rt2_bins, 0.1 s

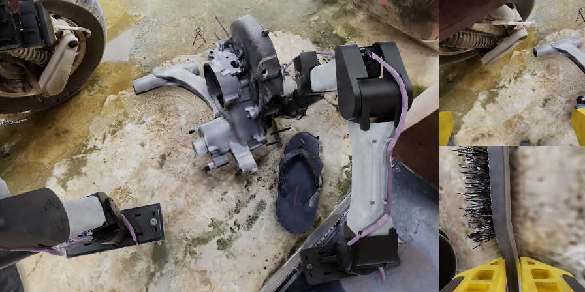R 398 -93 17, 2 45 -89, 27 -86 -43, 10. L 254 379 486, 45 16 -88, 31 -95 -1, 94. Camera -35 12 899, 33 5 -94, 11 -99 -1

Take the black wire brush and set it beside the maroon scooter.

0 132 130 131 134 125 134 255 126 124 126 134 129 116 112
